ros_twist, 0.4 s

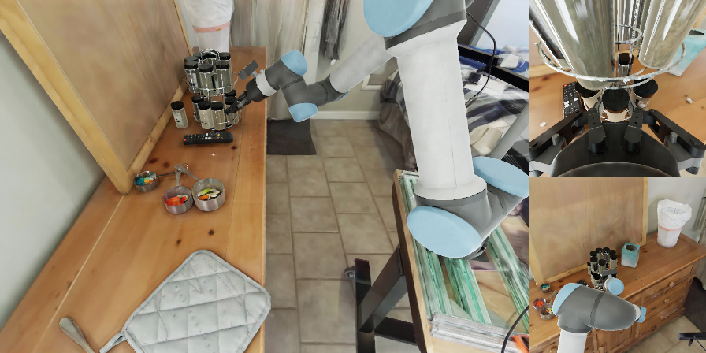R 694 -293 75, 77 -9 -63, -11 -99 0, 50. Camera 381 499 520, 18 -71 -68, -97 -23 -1

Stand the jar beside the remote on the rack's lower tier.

twist: {linear: {x: -0.034, y: 0.004, z: 0.026}, angular: {x: 0.00, y: 0.00, z: 0.00}}
gripper: {position: 0.050}
